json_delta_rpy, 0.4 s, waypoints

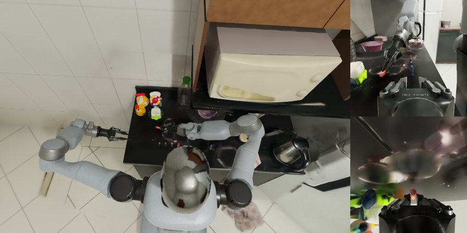R 479 148 29, 28 77 -57, -94 35 0, 13. L 359 337 123, 0 -95 -30, -100 0 0, 28. Camera -113 34 1262, 49 1 -87, 6 -100 2

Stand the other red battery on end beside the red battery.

{"right": {"position": {"x": -2.1, "y": -0.3, "z": -0.5}, "rotation": {"roll": 0.2, "pitch": 0.1, "yaw": 0.2}, "grip": 0.00}, "left": {"position": {"x": -0.1, "y": 0.9, "z": -0.8}, "rotation": {"roll": -0.2, "pitch": 0.4, "yaw": -0.2}}}
